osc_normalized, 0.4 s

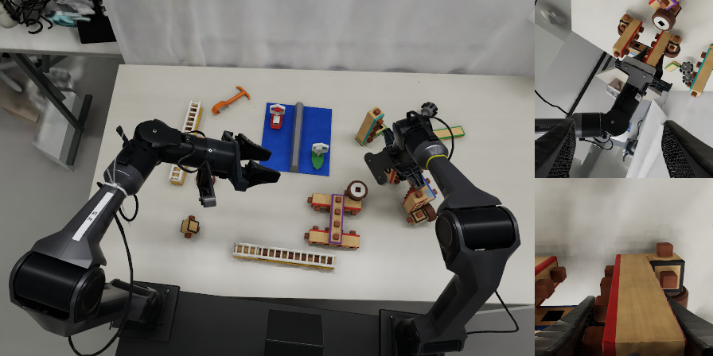R 395 -270 99, 11 -21 -97, 87 49 -1, 43. L 265 56 305, 12 -90 -42, 84 32 -45, 62. Camera -38 35 950, 39 3 -92, 11 -99 2

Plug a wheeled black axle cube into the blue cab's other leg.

[0.004, 0.002, -0.054, 0.000, 0.000, 0.000, 1.00, 0.000, 0.000, 0.000, 0.000, 0.000, 0.000, -0.26]
